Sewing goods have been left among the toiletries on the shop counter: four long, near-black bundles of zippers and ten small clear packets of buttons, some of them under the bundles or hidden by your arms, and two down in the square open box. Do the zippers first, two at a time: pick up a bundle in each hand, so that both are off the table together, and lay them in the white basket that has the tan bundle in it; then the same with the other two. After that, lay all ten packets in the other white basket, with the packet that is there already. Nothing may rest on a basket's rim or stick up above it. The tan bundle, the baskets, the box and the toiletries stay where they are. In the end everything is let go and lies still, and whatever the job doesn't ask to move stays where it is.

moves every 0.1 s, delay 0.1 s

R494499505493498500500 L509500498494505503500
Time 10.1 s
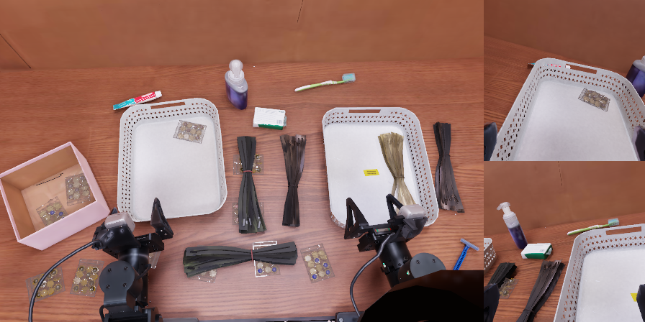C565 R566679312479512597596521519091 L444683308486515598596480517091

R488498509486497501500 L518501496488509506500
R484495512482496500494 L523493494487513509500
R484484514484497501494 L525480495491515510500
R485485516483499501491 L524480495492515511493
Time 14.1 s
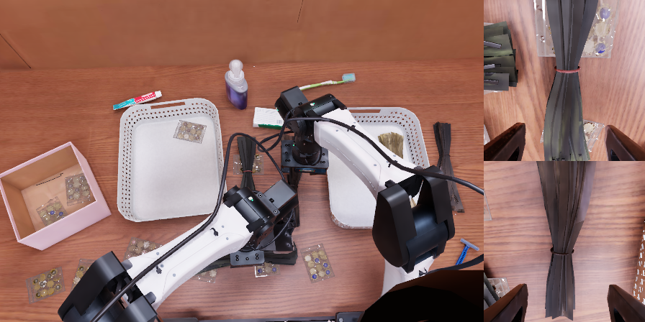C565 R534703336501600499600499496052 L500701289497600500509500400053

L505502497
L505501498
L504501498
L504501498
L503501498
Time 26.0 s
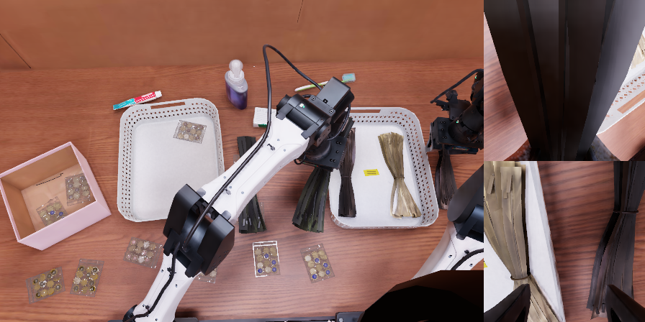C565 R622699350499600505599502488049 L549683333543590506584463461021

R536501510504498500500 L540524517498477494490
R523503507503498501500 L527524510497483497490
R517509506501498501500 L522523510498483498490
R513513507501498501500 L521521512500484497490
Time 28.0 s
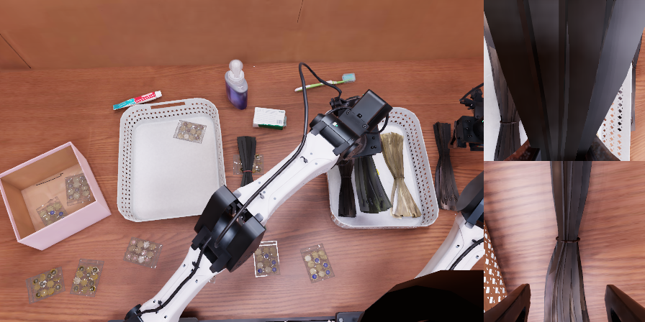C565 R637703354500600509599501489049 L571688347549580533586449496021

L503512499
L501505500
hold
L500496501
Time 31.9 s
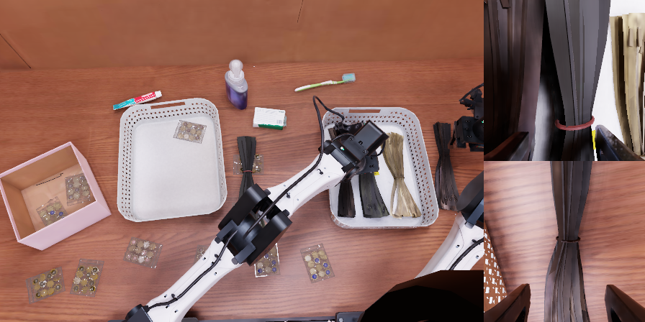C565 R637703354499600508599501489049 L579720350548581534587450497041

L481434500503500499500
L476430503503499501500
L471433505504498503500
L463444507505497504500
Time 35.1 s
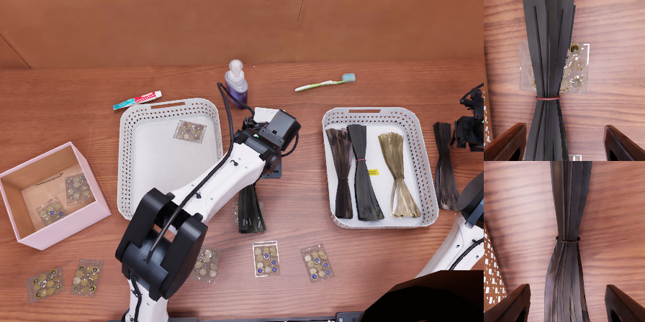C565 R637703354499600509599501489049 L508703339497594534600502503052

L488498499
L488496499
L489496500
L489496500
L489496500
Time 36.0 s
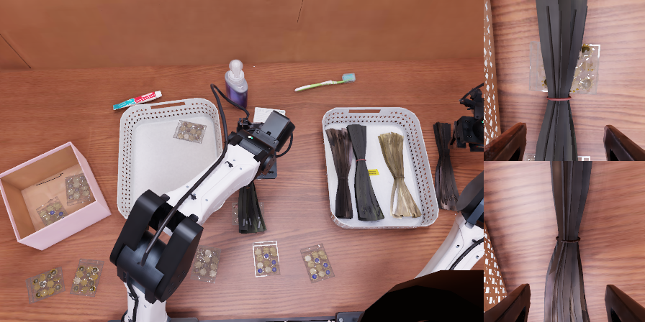C565 R637703354499600509599501489049 L505703339496594535600502505052

hold
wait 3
R501509501 L499515499499500501500
R502519502500499499500 L499530499498500502500
R502530501 L497542497497500502500
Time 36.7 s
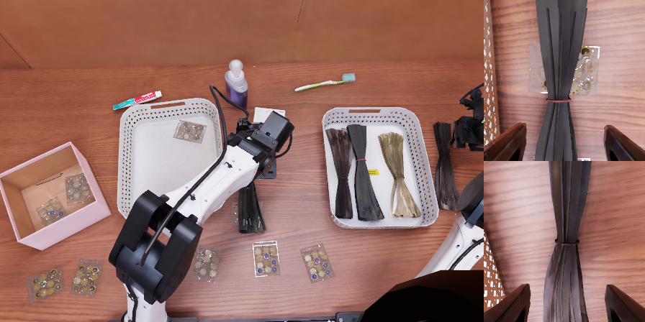C565 R638705355500600510599501489049 L505704339497593536600502505052

R502535499 L497550496496500503500
R500540498498498501500 L495556493494500504500
R500545497498498502500 L495556493494500504500
R498545495497498502500 L496545494495500504500
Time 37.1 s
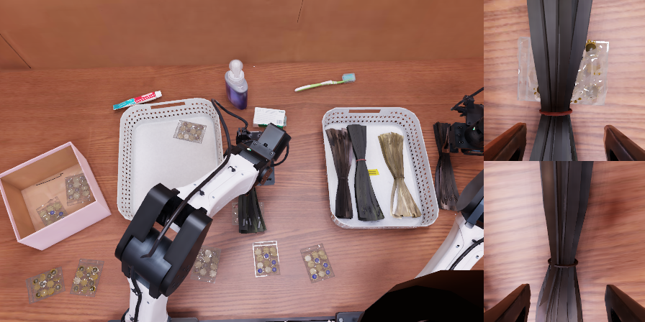C565 R639713356502599512600499490049 L505715340497593537600501505052

R497543494496499503500 L497536494495500503500
R497536494495499503500 L497525495496500503500
R497529495495499503500 L498520496496500502500
R498522496496499502500 L498518496496500502489
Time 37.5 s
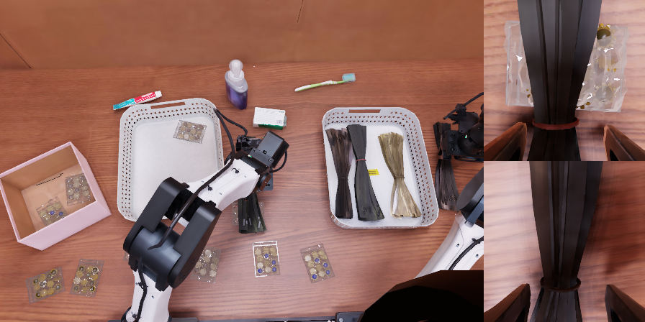C565 R639721356502599512600500491049 L504721339496593536600502505052

R498519496497500502500 L498518496496500502489
R498518496497500502487 L498518496496500502484
R497518495497500502487 L498517495496501502489
R498517496497500502482 L498514496497501502464
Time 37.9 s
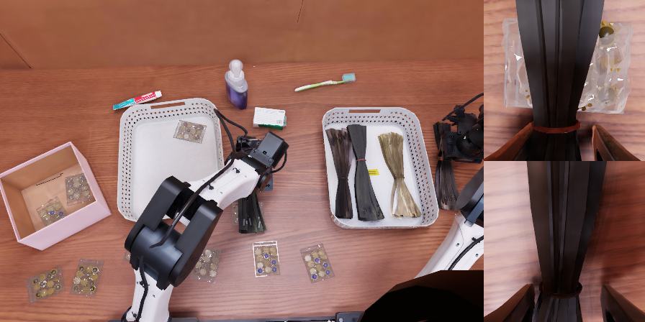C565 R639722356502599512600500491040 L504723339496594535600503505034

R498516496497500502488 L499508496498500501469
R498514497497500502469 L498508496497500502477
R499511497498500502474 L498508496497500502477
R499510498498500501478 L500503498498500501477
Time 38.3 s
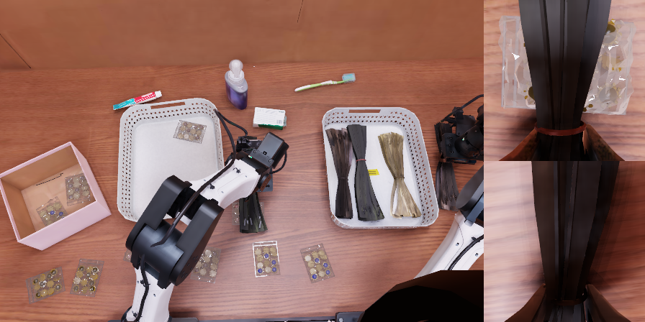C565 R639724356501599511600500491022 L504723339496594535600503505024

R499509498498500501478 L501499500499500500490
R500497500499500501478 L503482502500500499490
R502485503501500500490 L505465505502500499490
R502466504 L506449506503500498490
R503447505503500498490 L507437509505500496490
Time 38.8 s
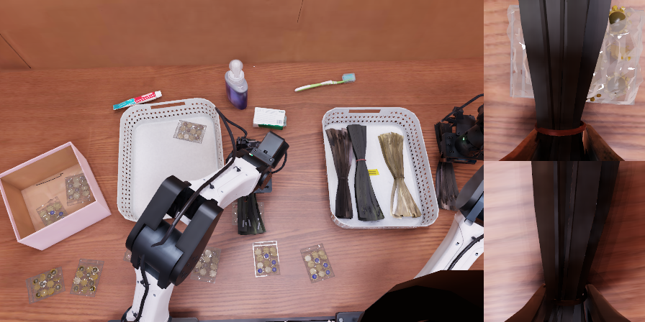C565 R638723355500600509600501491022 L503722337493595530600506504024

R504437507504500497490 L509429511507500495490
R505433509506500497490 L509428511507500495490
R506440509506500496490 L508444509507500495490
R506451509507500496490 L507460509507500495490
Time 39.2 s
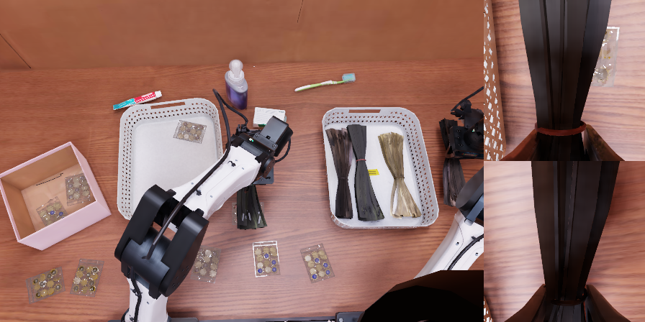C565 R638712354497600505600503491022 L503707337493595530600506504024

R505461508506500496490 L505471506505500496490
R503466506505500497490 L505475505504500497490
R503467506505500497490 L506473507505500497490
R503470506505500497490 L506473507505500496490
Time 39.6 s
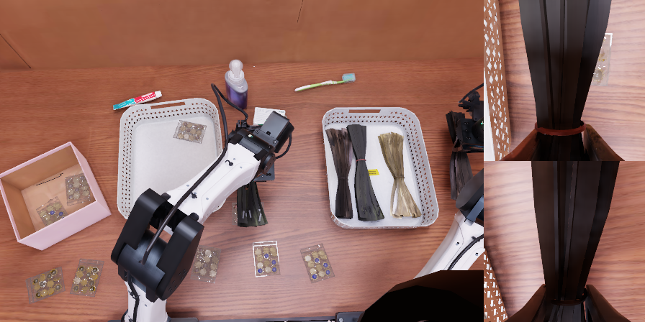C565 R638705354498600506600502491022 L503704337493595530600506504024

R503472506504500497490 L506473507505500496490
R503474505504500498490 L506474506505500496490
R503477505504500497490 L506475507505500496490
R503480505504500497490 L505476506505500496490
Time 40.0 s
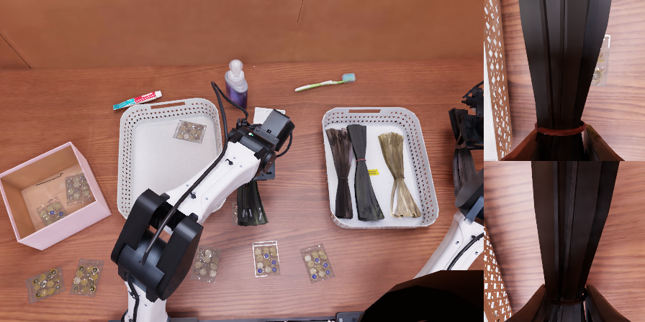C565 R638702354498600506600503491022 L503703337493595530600506504024

R502481505504500497490 L506476506505500496490
R502481505504500497490 L505476506505500496490
R502480504504500497490 L505476506505500496490
R502483504504499497490 L505479505505500497490
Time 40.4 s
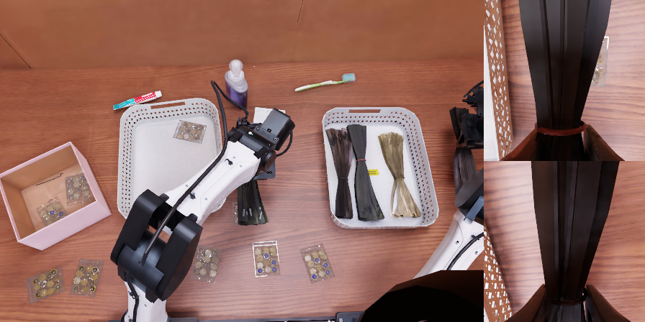C565 R638701355498600506600502491022 L503701338493595531600505505024

R501486502503499498490 L503486503503500498490
R500487501503500499490 L502495501
R500488502503500499490
R500489501 L500502500
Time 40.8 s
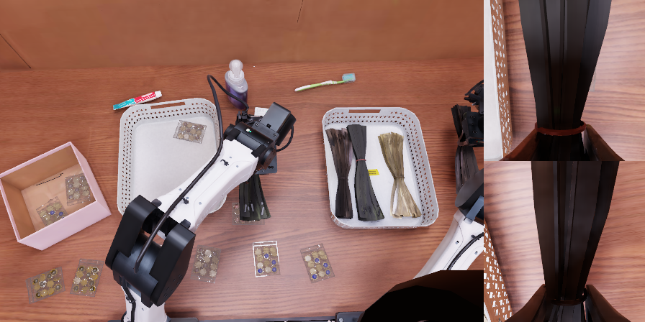C565 R639700355499600507600502491022 L504696339496594535600503505024

R500489501 L501502500
R500491501 L501502500
R500494500 L501502500
L500502500
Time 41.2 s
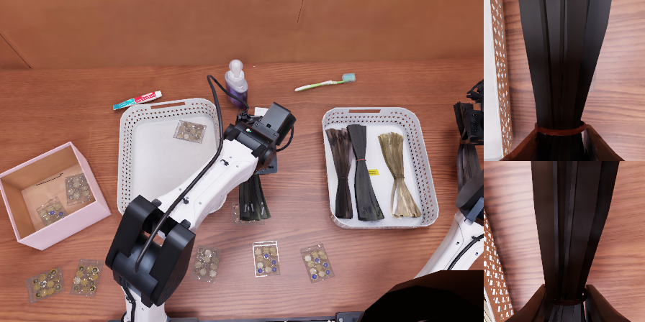C565 R639698356500600509600501491022 L504696339496594535600503505024

L500502500
R499502500 L500502499
R499502500 L500502499
L500502499
L500502499
L500502500
L500502500
L500502500
hold
R488494500500499500490 L515506498498501498490
R476486500500498499490 L529510497497502496490
R470483499500498499490 L534513497496501495490
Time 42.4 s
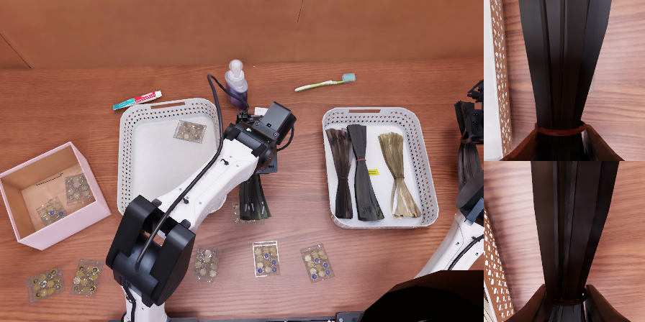C565 R639697355500600510600501491022 L505696340496594535600502505024

R462488497500498499490 L541512496495501493490
R460498495498498499490 L543508499496501491490
R462507493 L546504502497500490490
R464510493 L547503501497500490490
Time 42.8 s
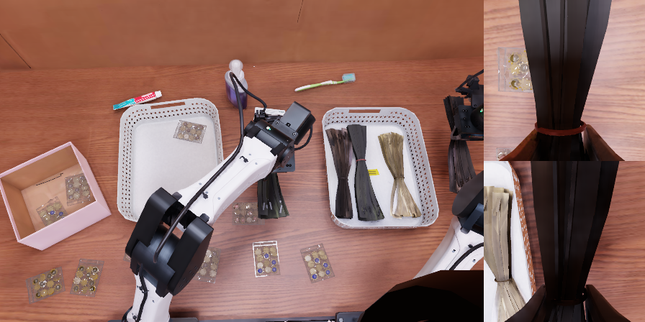C565 R628691355501599512600500495022 L517697341502594534600497503024

R467509493497501499490 L547504500496500490490
R469508493498501499490 L547505499496500490490
R471507494 L547505500496500490490
R472508493498501499490 L546506500496500490490
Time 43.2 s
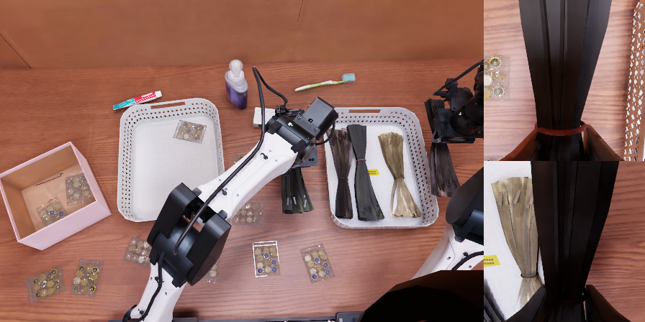C565 R617693353499599511600501497022 L531696344511593535599487502024

R474508494 L546506500496500490490
R475509493498501499490 L546506499496500490490
R478510494 L547506499496501490490
R479511494498501498490 L547506498496501490490
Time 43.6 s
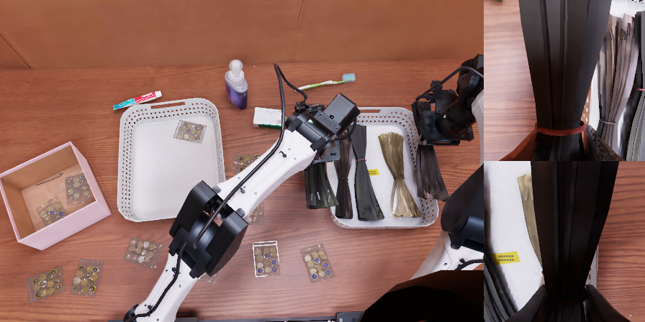C565 R609693352499599511600501498022 L545695346520591535597478502024

R483512495 L548507499496501489490
R486513495498501499490 L548509499497502488490
R491513495497501499490 L547515499497502486490
R492513495497501500490 L547520498497503486490
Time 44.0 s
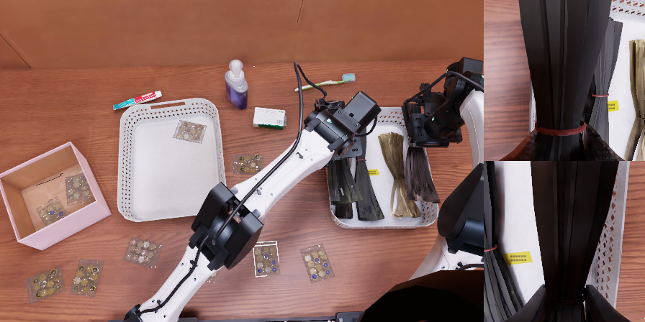C565 R605695352499599511600502499022 L558695349530588537594467501024

R493511496 L540529496496502488490
R494511496 L535538494495502491490
R495510496 L527545492495501496490
R495509496 L522552491495500500490
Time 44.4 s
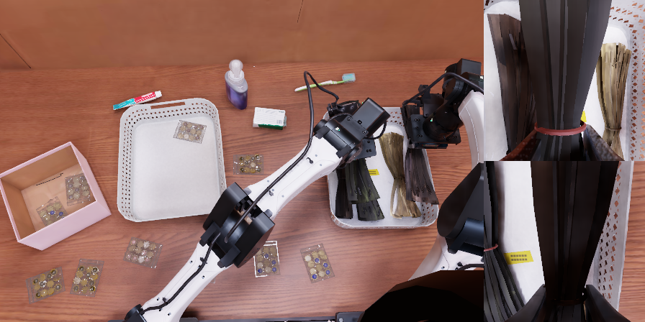C565 R604696352498599511600502498022 L570700351541583538590456500024

R495509496 L516553492495500502490
R495509497 L511549494496500502490
R496507497 L507537497
R498504498 L505528498
